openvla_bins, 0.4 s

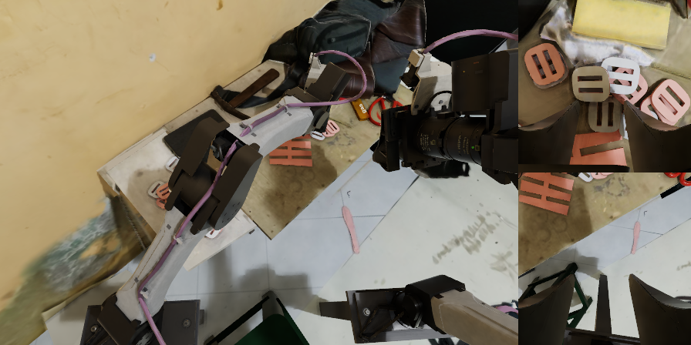R 249 -39 498, -16 -21 97, 97 -20 12, 61. L 128 -147 745, 11 -30 95, 98 20 -5, 51. Camera 619, 3 -45 -89

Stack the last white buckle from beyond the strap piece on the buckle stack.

128 128 128 128 128 128 179 128 125 127 130 129 126 146
